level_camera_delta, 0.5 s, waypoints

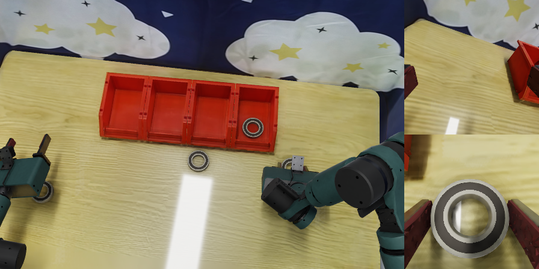R 223 1149 367, 9 80 60, 99 -1 -14, 55. L -401 1048 399, 12 35 93, 95 -30 -1, 86. Camera 1170, 0 93 37, 100 0 0

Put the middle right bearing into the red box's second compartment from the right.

R447409519501499500488 L500500500500500500500
